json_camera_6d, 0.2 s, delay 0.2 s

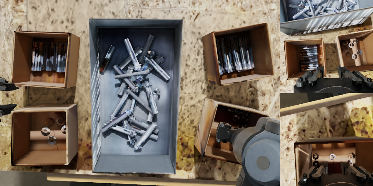R 198 81 806, 0 -7 100, -97 -25 -2, 28. L -231 7 649, 17 -7 98, -17 98 10, 31. Camera 836, 0 7 -100
{"right": {"position": [0.198, 0.081, 0.806], "rotation": [-0.251, 0.966, 0.070, -0.968, -0.250, -0.022], "gripper": 0.028}, "left": {"position": [-0.231, 0.007, 0.649], "rotation": [0.971, 0.182, -0.152, -0.168, 0.981, 0.099], "gripper": 0.031}}

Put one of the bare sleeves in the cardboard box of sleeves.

{"right": {"position": [0.200, 0.085, 0.761], "rotation": [-0.253, 0.965, 0.066, -0.967, -0.253, -0.017], "gripper": 0.028}, "left": {"position": [-0.183, -0.011, 0.651], "rotation": [0.885, 0.464, -0.031, -0.458, 0.881, 0.116], "gripper": 0.030}}
